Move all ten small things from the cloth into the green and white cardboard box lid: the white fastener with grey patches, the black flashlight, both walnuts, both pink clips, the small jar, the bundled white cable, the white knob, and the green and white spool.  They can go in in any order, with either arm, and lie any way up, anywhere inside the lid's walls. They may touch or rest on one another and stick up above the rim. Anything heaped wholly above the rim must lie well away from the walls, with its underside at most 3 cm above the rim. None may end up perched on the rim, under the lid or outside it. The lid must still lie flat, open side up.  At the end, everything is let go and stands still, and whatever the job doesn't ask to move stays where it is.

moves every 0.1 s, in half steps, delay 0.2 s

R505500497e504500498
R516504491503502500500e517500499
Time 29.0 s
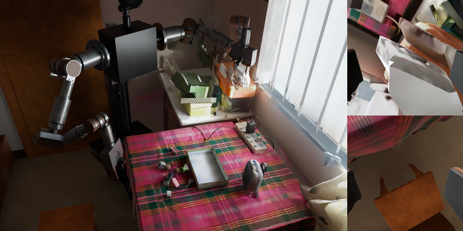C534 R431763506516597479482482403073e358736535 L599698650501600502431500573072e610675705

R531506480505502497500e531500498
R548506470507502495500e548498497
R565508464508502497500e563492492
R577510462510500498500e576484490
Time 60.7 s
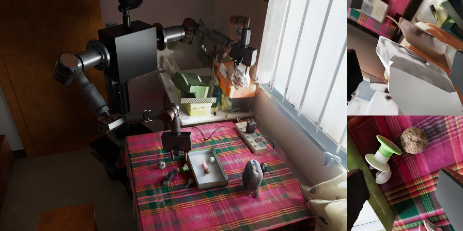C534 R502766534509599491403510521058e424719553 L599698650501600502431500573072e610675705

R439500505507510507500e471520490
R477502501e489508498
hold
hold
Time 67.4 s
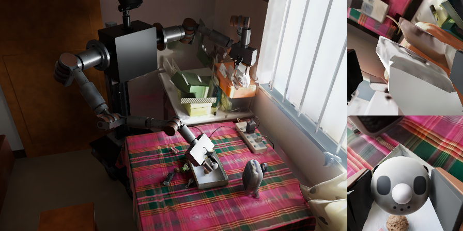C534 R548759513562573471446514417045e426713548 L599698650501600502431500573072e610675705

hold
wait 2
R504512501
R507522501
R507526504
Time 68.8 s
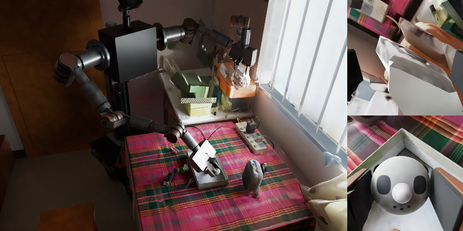C534 R551770514563572471446513417045e429712552 L599698650501600502431500573072e610675705

R500518503
R500510503
R500508500
R500504500500500500514
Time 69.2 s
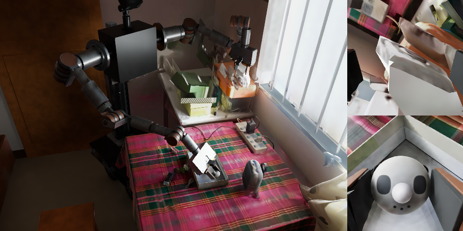C534 R551774514563572471446513417045e430712553 L599698650501600502431500573072e610675705

R500502500500500500509
hold
hold
hold
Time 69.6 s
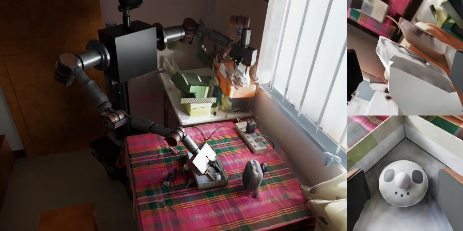C534 R551775514563572471446513417056e430712554 L599698650501600502431500573072e610675705

hold
hold
R499488499
R500476497
R500470497
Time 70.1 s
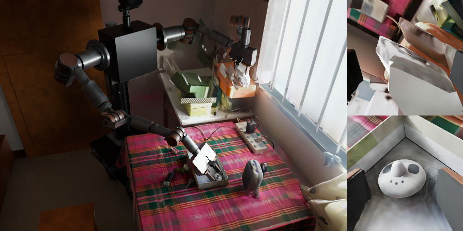C534 R551775515563572471447513416055e430712554 L599698650501600502431500573072e610675705

R498472496
R498472496
R498482496
R500480497
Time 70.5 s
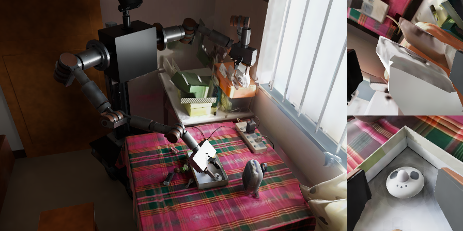C534 R551769514563572471447513416055e429712552 L599698650501600502431500573072e610675705

R499476499
R498470496
R497472495
R498472496
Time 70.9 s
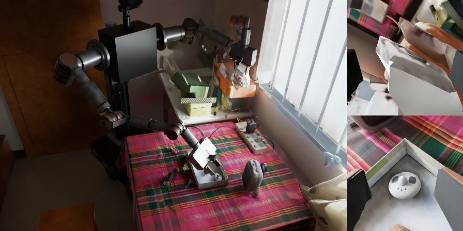C534 R551764514563572471447513416055e429712551 L599698650501600502431500573072e610675705

R500482497
R491486498500516500495
R480484495500532500495
R489490501499518499492
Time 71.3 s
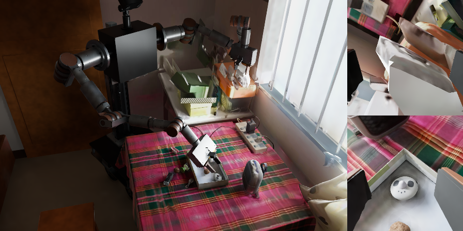C534 R550760513562572469444513418054e428711550 L599698650501600502431500573072e610675705

R499498504500504500492
R500500500500500500493
R500500500500500500495
hold
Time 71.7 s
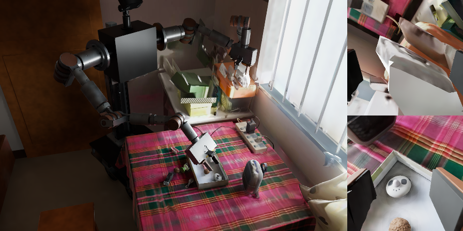C534 R548758512558572462435513425046e429712551 L599698650501600502431500573072e610675705

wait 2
R493502496504504501500e499500499
R474510490513516504500e498498496
R449518482525530509500e497496489
R426524477535542512500e496494486
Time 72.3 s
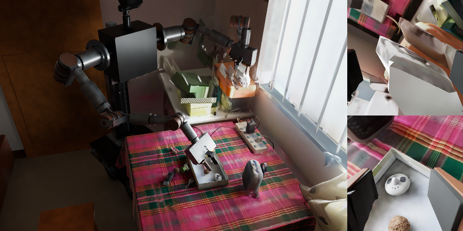C534 R546759512556574463433514427044e429712551 L599698650501600502431500573072e610675705

R410522478542552513500e495494482
R397520483545560516500e492492479
R389512492542566519500e493490478
R387502501541566520500e492490479
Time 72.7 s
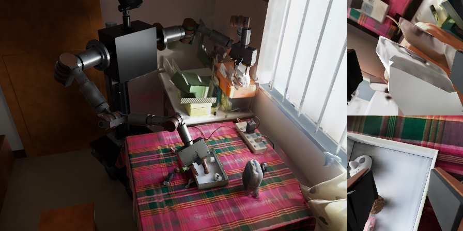C534 R529764509536588469411522460044e428711548 L599698650501600502431500573072e610675705

R393494509538562521500e493492481
R403488513532558521500e495492482
R420482514525550517500e495492485
R441482512518536513500e495494488
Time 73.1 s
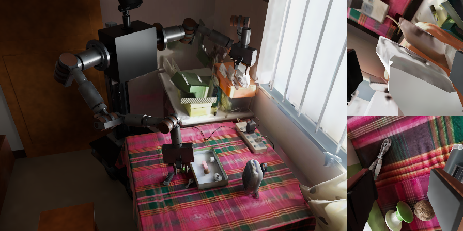C534 R505765510509599487402511513044e426709544 L599698650501600502431500573072e610675705

R466490508510520509500e498494493
R489496503504508504500e501496499
hold
hold
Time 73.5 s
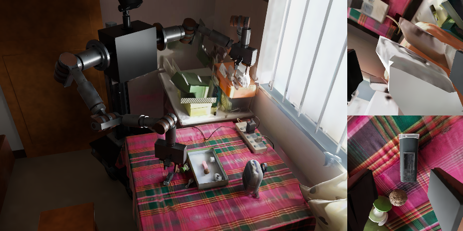C534 R494762512499600497407500536044e425708542 L599698650501600502431500573072e610675705

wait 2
R497512500
R494522497
R491528498
R490528499
R490528499
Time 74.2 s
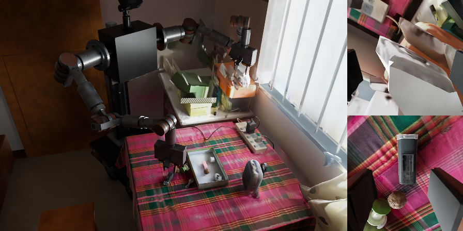C534 R494764512499600497407500537044e425709542 L599698650501600502431500573072e610675705

R493526499
R494526500
R499528501
R500530500
